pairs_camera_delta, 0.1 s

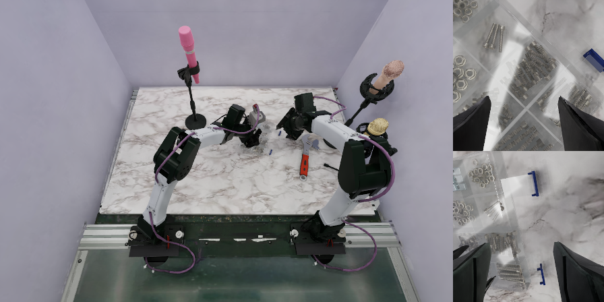R 257 -90 925, -6 -6 100, 77 63 9, 52. L 134 -60 956, 81 4 59, 37 74 -56, 56. Camera 840, 1 -50 -86

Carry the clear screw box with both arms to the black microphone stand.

R: position x=-33 y=+5 z=+24 rotation rx=-4.0 ry=-1.4 rz=+0.7 grip=+1 | L: position x=-41 y=-18 z=-10 rotation rx=-5.4 ry=+3.4 rz=-2.2 grip=+19
